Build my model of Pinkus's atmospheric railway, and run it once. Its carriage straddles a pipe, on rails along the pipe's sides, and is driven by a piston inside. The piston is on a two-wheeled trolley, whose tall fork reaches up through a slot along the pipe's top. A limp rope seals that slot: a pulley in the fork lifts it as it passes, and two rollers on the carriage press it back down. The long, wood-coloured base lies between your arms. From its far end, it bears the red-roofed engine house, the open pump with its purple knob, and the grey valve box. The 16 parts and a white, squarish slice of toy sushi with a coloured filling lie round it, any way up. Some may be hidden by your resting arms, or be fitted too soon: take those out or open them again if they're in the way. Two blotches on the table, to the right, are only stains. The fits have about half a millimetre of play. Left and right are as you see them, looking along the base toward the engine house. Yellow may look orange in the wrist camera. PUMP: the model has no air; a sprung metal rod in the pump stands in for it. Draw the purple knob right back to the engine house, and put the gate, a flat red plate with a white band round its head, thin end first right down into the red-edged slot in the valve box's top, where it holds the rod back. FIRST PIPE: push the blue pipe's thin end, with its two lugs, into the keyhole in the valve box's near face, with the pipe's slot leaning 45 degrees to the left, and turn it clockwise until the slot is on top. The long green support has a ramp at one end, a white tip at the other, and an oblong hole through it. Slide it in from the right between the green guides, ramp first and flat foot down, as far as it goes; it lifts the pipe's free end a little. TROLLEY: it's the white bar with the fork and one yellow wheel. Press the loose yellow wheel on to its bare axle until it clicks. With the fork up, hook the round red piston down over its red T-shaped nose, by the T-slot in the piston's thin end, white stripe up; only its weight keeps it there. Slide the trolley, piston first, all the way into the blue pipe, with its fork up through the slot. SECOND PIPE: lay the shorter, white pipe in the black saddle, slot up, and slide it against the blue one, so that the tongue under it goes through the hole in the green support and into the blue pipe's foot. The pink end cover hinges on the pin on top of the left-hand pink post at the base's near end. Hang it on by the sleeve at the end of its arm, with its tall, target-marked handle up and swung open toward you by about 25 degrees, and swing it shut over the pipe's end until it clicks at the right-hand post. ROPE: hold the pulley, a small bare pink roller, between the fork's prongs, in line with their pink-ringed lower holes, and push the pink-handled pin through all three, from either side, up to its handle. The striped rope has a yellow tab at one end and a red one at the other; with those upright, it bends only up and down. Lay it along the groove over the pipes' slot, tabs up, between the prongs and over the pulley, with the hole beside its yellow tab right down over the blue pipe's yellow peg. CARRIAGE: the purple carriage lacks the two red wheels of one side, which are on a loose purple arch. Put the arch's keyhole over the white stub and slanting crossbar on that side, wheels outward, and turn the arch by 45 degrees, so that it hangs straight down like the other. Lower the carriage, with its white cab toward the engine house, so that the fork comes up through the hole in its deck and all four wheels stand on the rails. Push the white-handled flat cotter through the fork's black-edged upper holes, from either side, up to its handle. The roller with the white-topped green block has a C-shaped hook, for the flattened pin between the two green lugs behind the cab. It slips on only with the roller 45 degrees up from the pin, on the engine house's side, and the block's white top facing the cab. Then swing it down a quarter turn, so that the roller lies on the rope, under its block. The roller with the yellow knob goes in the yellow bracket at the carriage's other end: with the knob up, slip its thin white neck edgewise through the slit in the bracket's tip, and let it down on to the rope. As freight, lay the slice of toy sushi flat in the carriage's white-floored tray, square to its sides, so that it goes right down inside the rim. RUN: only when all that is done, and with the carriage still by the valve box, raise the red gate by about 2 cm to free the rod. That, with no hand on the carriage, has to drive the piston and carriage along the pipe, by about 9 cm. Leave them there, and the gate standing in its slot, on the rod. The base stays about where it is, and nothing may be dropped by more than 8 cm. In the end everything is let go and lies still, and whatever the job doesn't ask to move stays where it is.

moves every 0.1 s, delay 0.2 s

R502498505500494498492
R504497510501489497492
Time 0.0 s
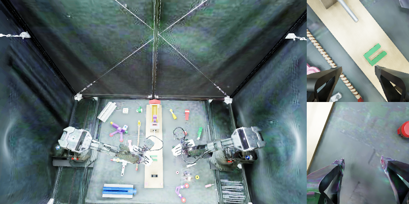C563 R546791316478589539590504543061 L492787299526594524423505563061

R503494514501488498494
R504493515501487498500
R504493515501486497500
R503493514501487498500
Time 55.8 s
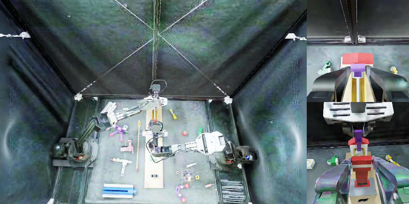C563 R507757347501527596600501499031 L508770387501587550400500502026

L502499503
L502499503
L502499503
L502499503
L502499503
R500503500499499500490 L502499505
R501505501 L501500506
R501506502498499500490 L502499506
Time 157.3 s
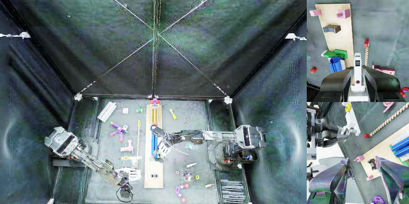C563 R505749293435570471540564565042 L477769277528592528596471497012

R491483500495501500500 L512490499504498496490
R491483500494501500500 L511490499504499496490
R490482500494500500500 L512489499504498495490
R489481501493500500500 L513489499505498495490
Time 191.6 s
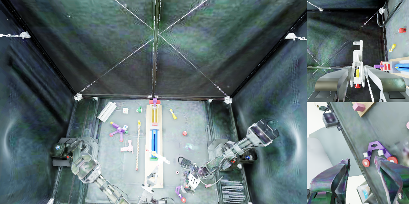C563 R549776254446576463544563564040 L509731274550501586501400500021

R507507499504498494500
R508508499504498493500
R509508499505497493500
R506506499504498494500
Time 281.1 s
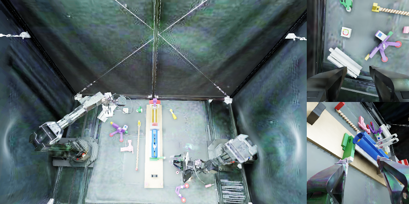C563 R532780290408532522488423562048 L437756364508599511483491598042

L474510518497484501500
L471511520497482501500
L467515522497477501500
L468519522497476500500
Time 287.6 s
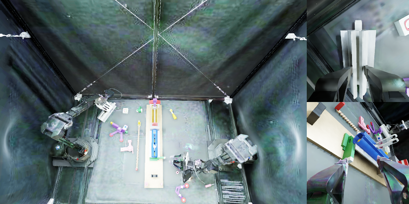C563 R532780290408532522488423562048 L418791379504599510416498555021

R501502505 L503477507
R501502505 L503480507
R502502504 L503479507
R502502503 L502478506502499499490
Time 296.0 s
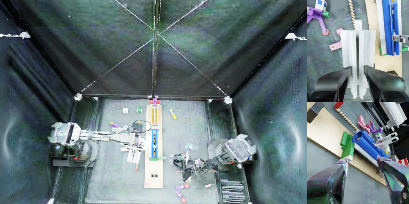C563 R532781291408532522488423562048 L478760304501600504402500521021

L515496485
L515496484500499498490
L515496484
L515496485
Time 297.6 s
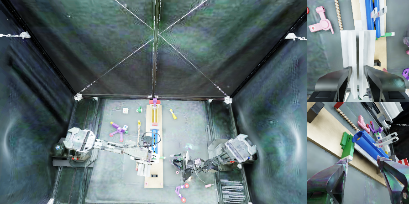C563 R532781291408532522488423562048 L493761285500600503401499513021

L514495484500499498490
L514495484
L514494485500499498490
L513495484
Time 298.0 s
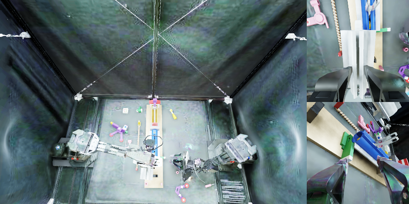C563 R532781291408532522488423562048 L497761280500600503401500511021

L513494484499499499490
L513494484
L512498485499498498490
L510502487
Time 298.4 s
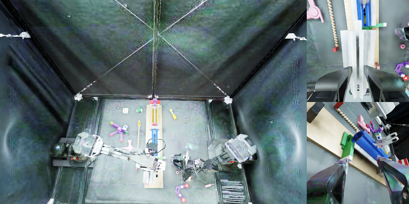C563 R532781291408532522488423562048 L501761276499600503400499510021

L510505487500498498490
L511505488
L511506487499498498490
L510505487499498498490
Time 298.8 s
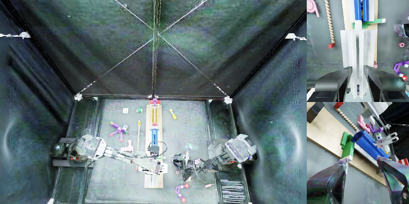C563 R532781291408532522488423562048 L503764273499600502400499507021

L510505488499498497490
L509501490
L506502492
L505503495
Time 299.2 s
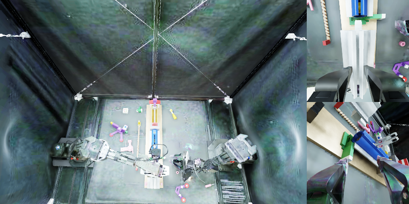C563 R532781291408532522488423562048 L506769270499600502400499504021

L503505496499499498490
L501507497
L501506498
L501505498
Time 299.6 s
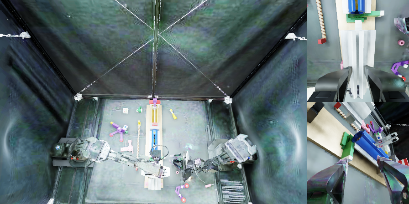C563 R532781291408532522488423562048 L507771268500600501400500504021

L501505498
L501504498500499500490
L501504499
L501503499
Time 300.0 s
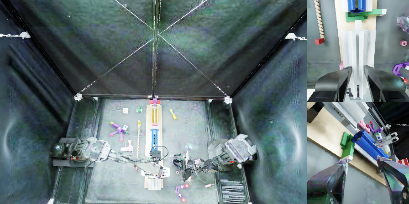C563 R532781291408532522488423562048 L507774268500600501400500503021

L501502499
L501502499
L501502499500499499490
L501502499
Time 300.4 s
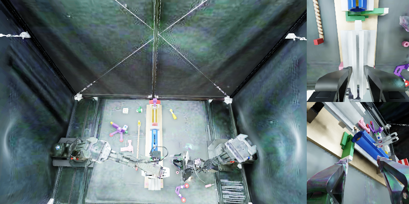C563 R532781291408532522488423562048 L507776268499600501400499503021

L501502499
L501502499
L501503499
L501502499500499499490
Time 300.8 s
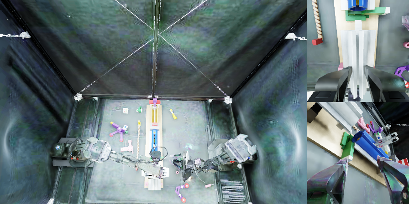C563 R532781291408532522488423562048 L507778268500600501400500502021

L501501499
hold
L502498499
L502497499
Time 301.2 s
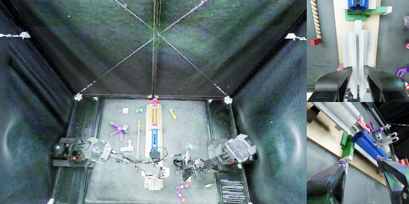C563 R532781291408532522488423562048 L507780268500600501400500501021

L501496499
L502496499
L501496499
L501496499
L502496499
L501496499
L501497499
L502497498
L501497499
L501497499
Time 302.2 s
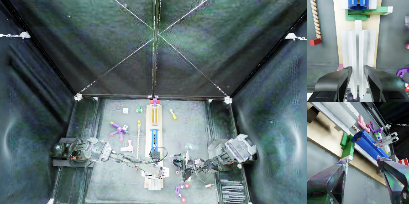C563 R532781291408532522488423562048 L507780268500600501400500501021

L501497499
L501498500
hold
hold
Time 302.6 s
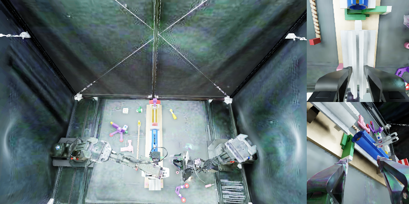C563 R532781291408532522488423562048 L507780268500600501400500501021

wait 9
R500499501496500499500 L500503501
R499498501493501499500 L500506502499500501490
R500496502491502499500 L499509503499500502490
R500496501491502499500 L497512504500501504490
R500497501493502499500 L497513505500501504490
R499496502489503498500 L498513506500500503490
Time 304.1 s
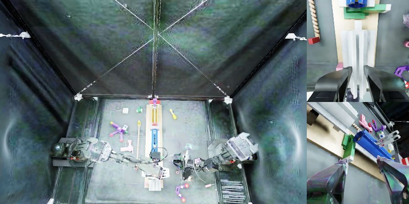C563 R532781291409535520487428568048 L507780267501600500400501502021

R499495503484504498500 L499512505
R498494504480504497500 L498512505501499503490
R497494503481504497500 L497512505501500503490
R497495502487503498500 L497512505501500503490
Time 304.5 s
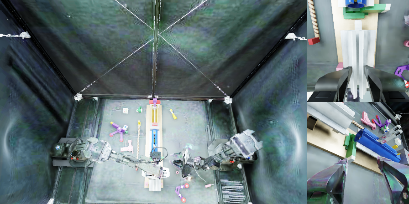C563 R532780292410541518488439578048 L508780267501600499400501503021

R496494501487503499500 L498510504
R495492500485503499500 L499507503
R495493501488502500500 L499504502
R494492502487502500500 L499502501
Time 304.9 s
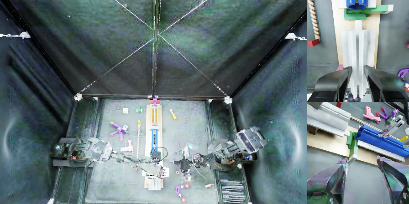C563 R533780293413547514489455589048 L507782268499600500400499502021

R494492502485503499500
R494492502488503499500
R494493502488503499500
R494493501485503499500
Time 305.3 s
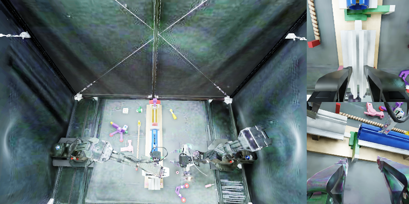C563 R533779294415552509492471595048 L507783268498600500400498502021

R494492503488502500500
R493492503489502500500
R494492502487502499500
R493492503489502500500
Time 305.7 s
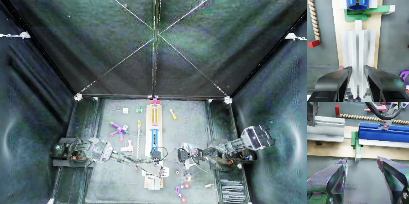C563 R532778295416555503496488599048 L507783269498600500400498502021

R494493503495500501500
R494494500
R494493499
R495494500
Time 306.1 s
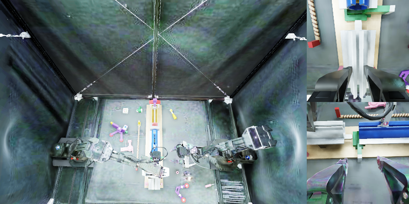C563 R532778296418557499498500600048 L507783269498600500400498502021

R494493500
R496495501
R497497501
hold
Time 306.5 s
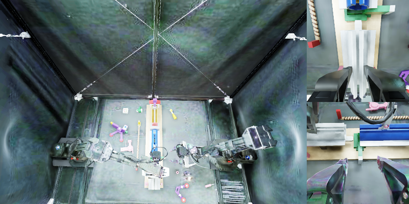C563 R531777295417556498497499600048 L507783269498600500400498502021

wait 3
L500501501500500501490
L501502501
L501502501
L502501501
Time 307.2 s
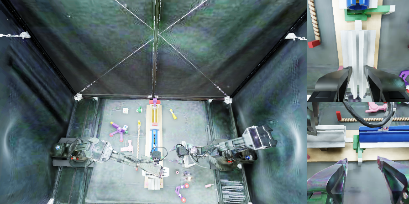C563 R531776296417555498497499600048 L507783269498600500400498502021

L502500501
L502500501
L502500501
L502500501
L502500501
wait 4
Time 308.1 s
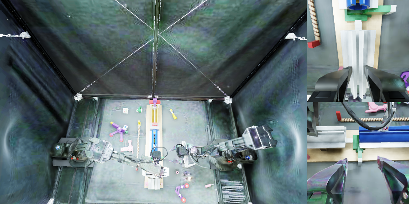C563 R531776296417555498498499600048 L507784269497600500400497502021

L501499500
hold
L501500502
L500502503
L500502505
L499502505
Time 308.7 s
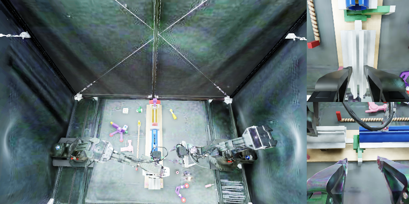C563 R531776296417555498498499600048 L507783269497600500400497502021

L499502505
L498502506
L498502507
L498502508
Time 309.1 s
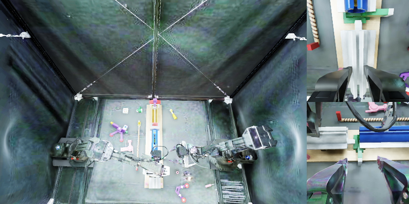C563 R531776296417555498498499600048 L508783270497600500400497503021

L498502508
L498501507
L499500506
L499500506
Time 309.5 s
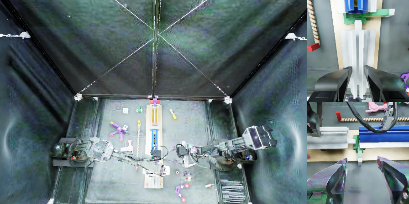C563 R531776296417555498498499600048 L507784270497600499400497503021

L499500505
L500500505
L500500504
L500500503
